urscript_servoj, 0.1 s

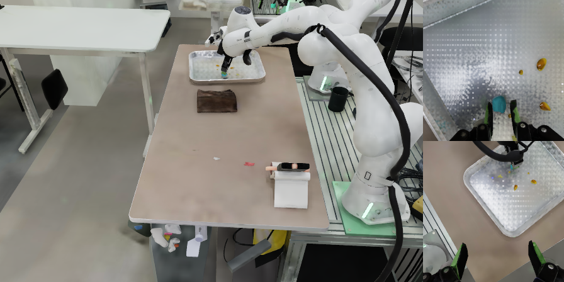R joints 24 -66 -33 -154 -11 110 -54, 320 -427 250, 26 35 -90, 88 -47 7, 87. L joints -54 47 3 -72 -4 139 -34, 510 -253 30, 20 -27 -94, -26 -94 22, 28. Camera 484 1274 869, 4 -77 -64, -100 -6 0
servoj([0.4131, -1.1472, -0.5727, -2.6893, -0.1983, 1.9146, -0.9362]) # right
rq_move(0) # right
servoj([-0.9407, 0.8129, 0.0564, -1.2644, -0.0672, 2.4276, -0.5883]) # left
rq_move(173) # left

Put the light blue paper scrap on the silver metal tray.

servoj([-0.9376, 0.8081, 0.0554, -1.2641, -0.0666, 2.4209, -0.5871]) # left
rq_move(156) # left
